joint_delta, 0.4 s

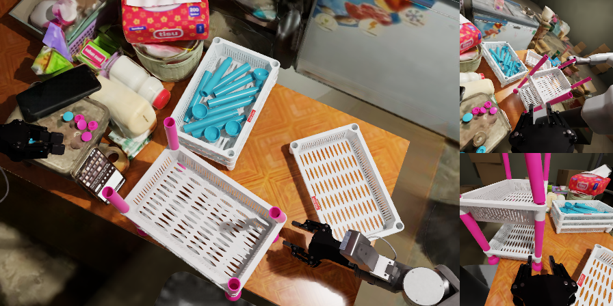R joints 67 50 -115 -84 57 -29 33, 362 -40 102, 2 94 -35, 100 -2 0, 37. L joints -72 121 84 -104 -81 30 -70, 285 393 332, 44 -76 -47, -55 -65 53, 27. Camera 172 17 1018, 30 14 -94, 43 -90 0

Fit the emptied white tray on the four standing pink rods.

R498495502500498498500501 L500500500500500500500499
